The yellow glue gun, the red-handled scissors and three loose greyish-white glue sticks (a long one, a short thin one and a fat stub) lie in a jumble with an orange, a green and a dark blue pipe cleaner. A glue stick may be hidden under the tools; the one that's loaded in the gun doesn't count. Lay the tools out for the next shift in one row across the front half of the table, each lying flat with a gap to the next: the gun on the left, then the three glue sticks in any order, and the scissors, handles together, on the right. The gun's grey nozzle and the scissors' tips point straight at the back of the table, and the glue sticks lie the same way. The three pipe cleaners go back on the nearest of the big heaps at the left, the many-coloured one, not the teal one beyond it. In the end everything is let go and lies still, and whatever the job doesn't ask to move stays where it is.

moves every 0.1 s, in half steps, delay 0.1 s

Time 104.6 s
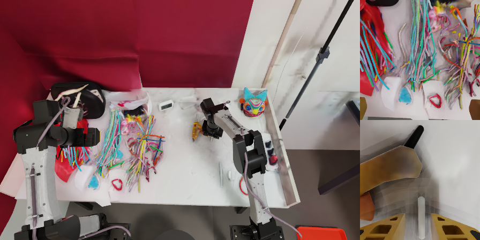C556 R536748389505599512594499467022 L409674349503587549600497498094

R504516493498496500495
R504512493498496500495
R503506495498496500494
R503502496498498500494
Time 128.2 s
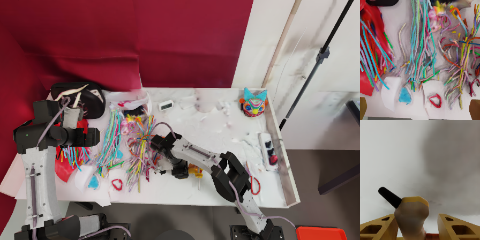C556 R499738337522598499494502600035 L409674349503587549600497498094

R511548486497486485500
R514546491497490485500
R514548491497494485500
R514546491497494487500
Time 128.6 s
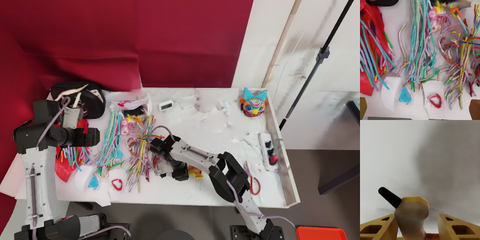C556 R499740337523597499488503599035 L409674349503587549600497498094

R516546491499494487500
R516544491499494487500
R516540491499496487500
R514536493499496487500
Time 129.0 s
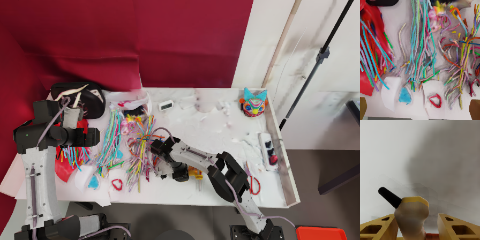C556 R499743336523597499488503599035 L409674349503587549600497498094

R514534493499496487500
R514532493499496487500
R514532493499496487520
R514532493499496487520
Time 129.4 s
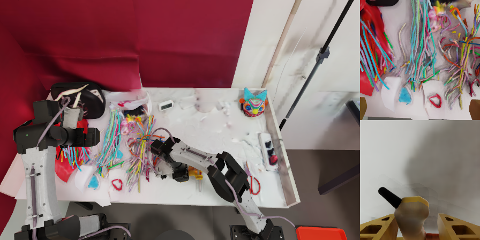C556 R499743336523597500488503599039 L409674349503587549600497498094

R514532493499496487511
R510530492498496489500
R508522491498498491500
R503508496
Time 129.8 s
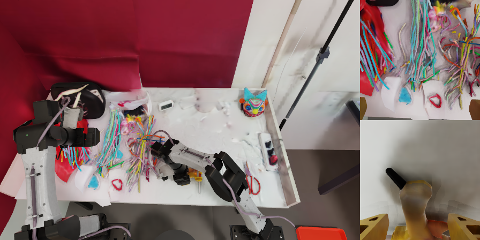C556 R501747336527596499487505599054 L409674349503587549600497498094

R500502498
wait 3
R496494501
R493490505
R486478509
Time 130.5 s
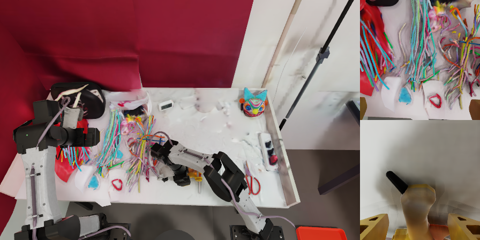C556 R501748335529596499486505599054 L409674349503587549600497498094

R479466512
R481446512505502505500
R484434509507506506500
R502422500512520509500
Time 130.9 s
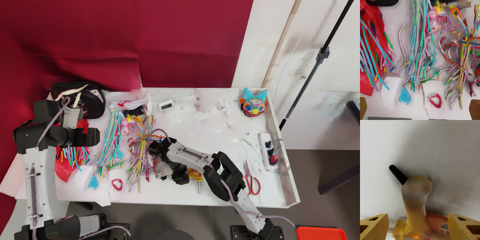C556 R500743336530595498486506599054 L409674349503587549600497498094

R513408499522534513500
R528404494528544514540
R539402490531550517540
R541418490531552517518
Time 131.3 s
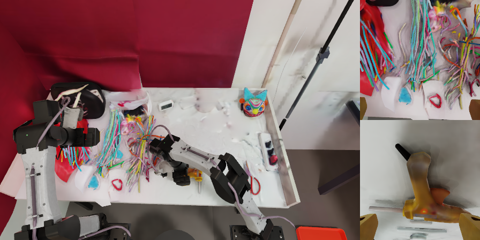C556 R502734335528596501499499600084 L409674349503587549600497498094

R540432494529554516500
R539440500529556516500
R539440500529556518500
R538438502530558521500
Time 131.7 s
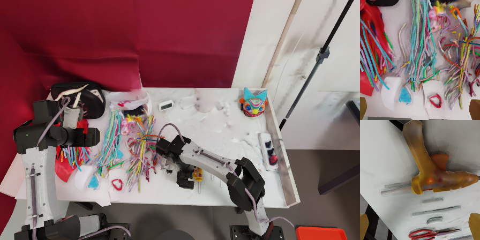C556 R508727332525597507521488597093 L409674349503587549600497498094

R542438505530558521500
R544438505530560523500
R544442505528560522500
R544442503528560522500
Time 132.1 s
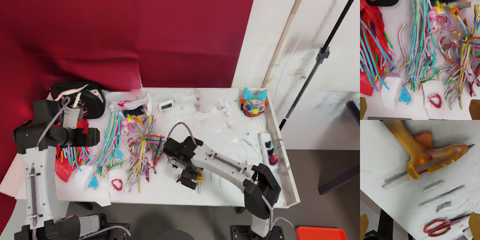C556 R514720330521597513545479587093 L409674349503587549600497498094

R544442503528558522500
R544442503528558524500
R544444503527558526500
R546444503525558526500
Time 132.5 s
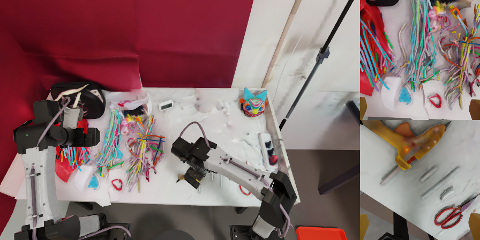C556 R520714329517597519567475570093 L409674349503587549600497498094

R547446501525558526500
R547446501523558527500
R547446500523558527500
R547446500523558529500
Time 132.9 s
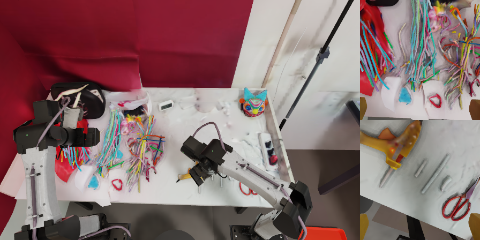C556 R525708328512596525584477549093 L409674349503587549600497498094

R549448498521558527500
R552450496521558529500
R552452494519558528500
R553452492519556528500
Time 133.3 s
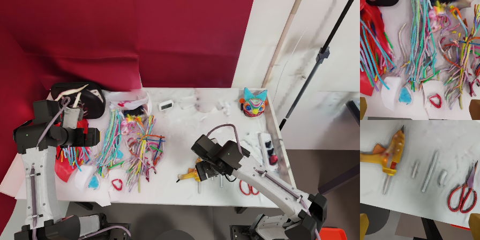C556 R531701328506595531596486524093 L409674349503587549600497498094

R552452494519556528500
R542464496514542521500
R529476498509528514500
R521486498505518507500
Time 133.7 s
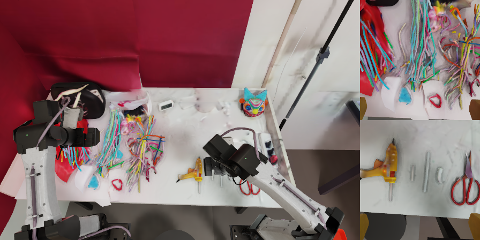C556 R536696327502593537600496503093 L409674349503587549600497498094

R519490498504512503500
R516490499504510503500
R516488499505510503500
R514490501505508503500
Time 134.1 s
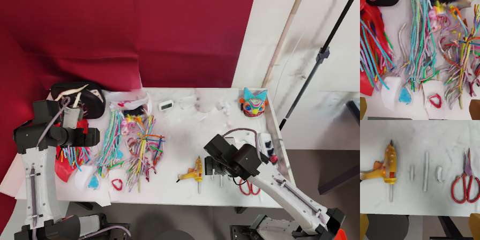C556 R537696327503593537600498499093 L409674349503587549600497498094

R510492500504504503500
R506496499
hold
hold
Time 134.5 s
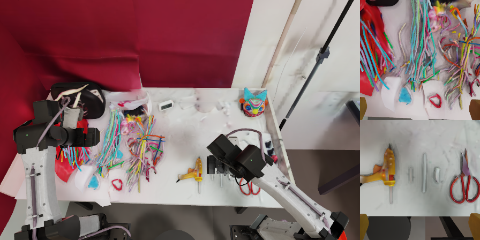C556 R538694327502592539600499496093 L409674349503587549600497498094

hold
hold
hold
hold
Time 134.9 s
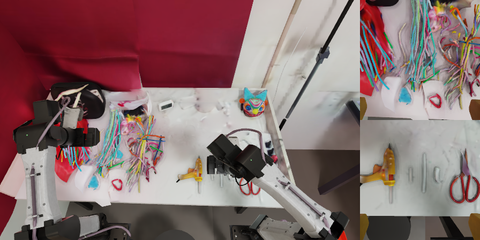C556 R538694327502592539600499496093 L409674349503587549600497498094

hold
hold
hold
hold
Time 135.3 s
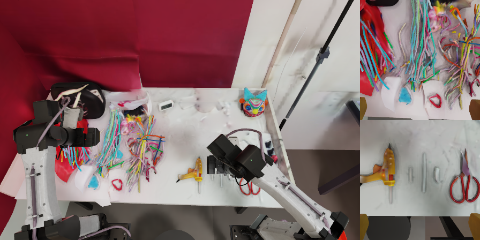C556 R538694327502592539600499496093 L409674349503587549600497498094

hold
hold
hold
hold
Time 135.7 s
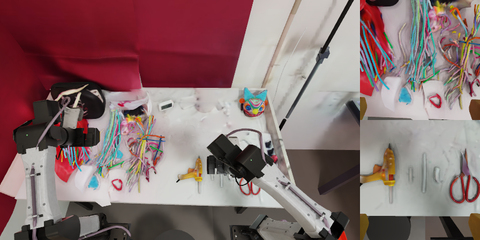C556 R538694327502592539600499496093 L409674349503587549600497498094

done
